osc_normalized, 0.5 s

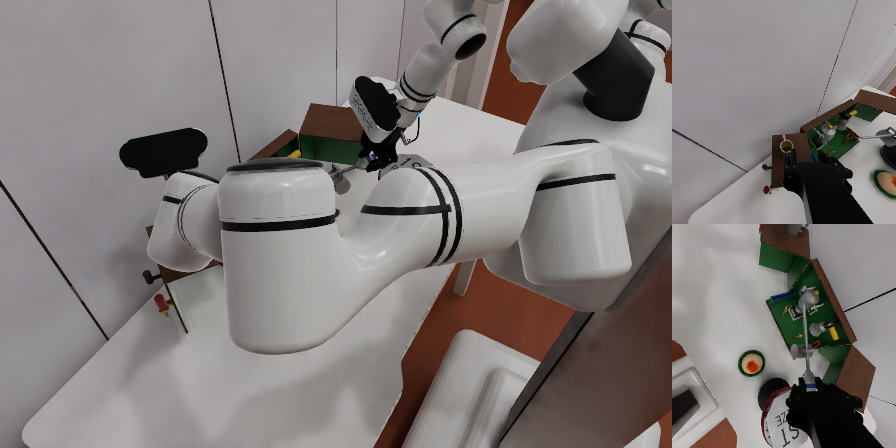R 336 -67 196, 38 -2 -92, 81 -48 34, 24. L 469 246 246, 54 -41 -74, -62 -78 -2, 48. Camera 6 583 849, 34 -56 -76, -85 -53 0

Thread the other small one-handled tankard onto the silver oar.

[0.000, 0.000, 0.000, 0.000, 0.000, 0.000, 0.49, 0.124, 0.132, -0.035, 0.009, 0.026, 0.014, -0.54]
